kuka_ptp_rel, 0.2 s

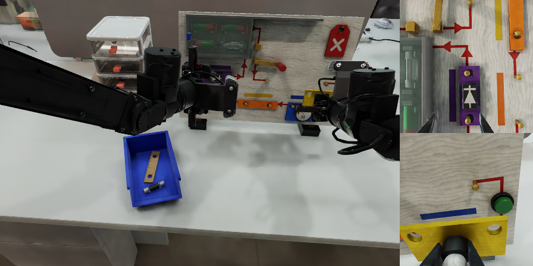R joints 13 94 48 23 14 5, 470 -240 146, 92 -4 -38, -4 -100 0, 22. L joints -30 105 63 31 1 85, 476 30 186, 84 -50 -23, -25 1 -97, 35. Camera -30 33 483, 74 3 -67, 5 -100 1

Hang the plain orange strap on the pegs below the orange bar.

R: PTP_REL {A1 -2.52, A2 -1.17, A3 0.10, A4 -1.19, A5 -2.23, A6 -1.25}
R: GRIP(11.3)
L: PTP_REL {A1 -2.76, A2 3.91, A3 1.59, A4 2.18, A5 -2.65, A6 -0.58}
L: GRIP(35.8)
